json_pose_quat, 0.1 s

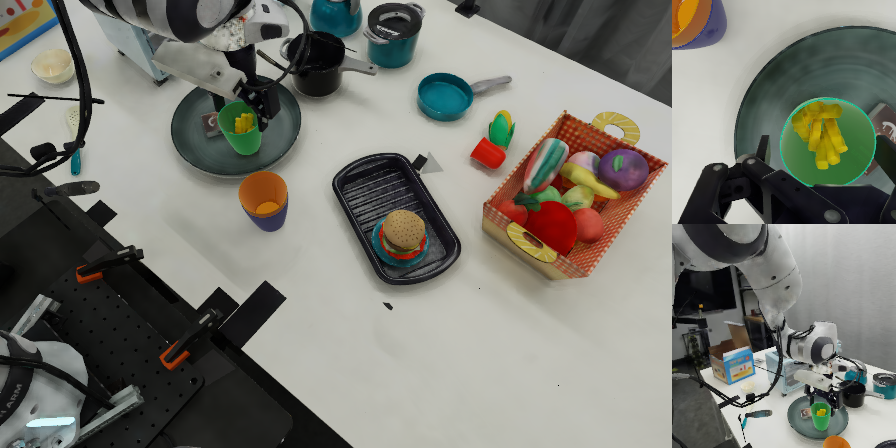R 502 99 80, -13 -3 -99, -19 98 0, 88. Camera 215 -359 684, 35 29 -89, 64 -77 0
{"arm": {"position": [0.502, 0.099, 0.080], "rotation": [0.064, 0.097, -0.993, 0.007], "gripper": 0.088}}

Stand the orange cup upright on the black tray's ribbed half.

{"arm": {"position": [0.489, 0.083, 0.120], "rotation": [0.069, 0.077, -0.995, 0.006]}}
